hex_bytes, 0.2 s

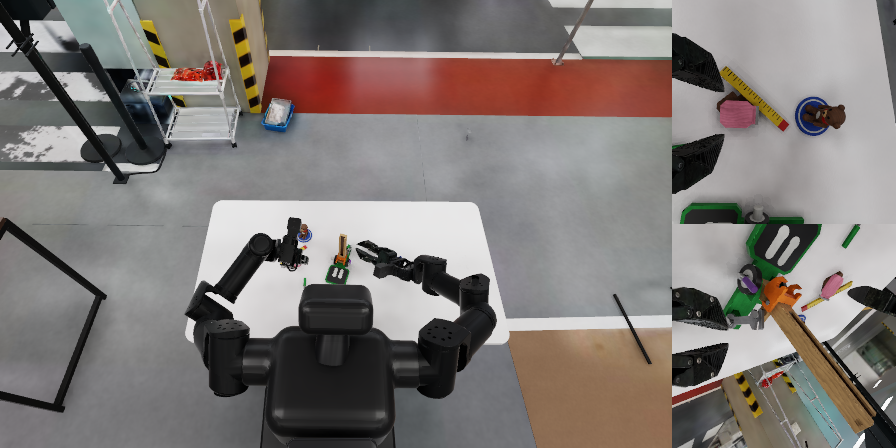R 103 1327 745, -71 34 61, 19 -75 63, 17. L -151 1322 680, 0 94 35, 99 5 -14, 51. Camera 1384, 1 84 54, 100 -1 0

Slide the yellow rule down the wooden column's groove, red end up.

800800800800800800D467F97F382E800800800724
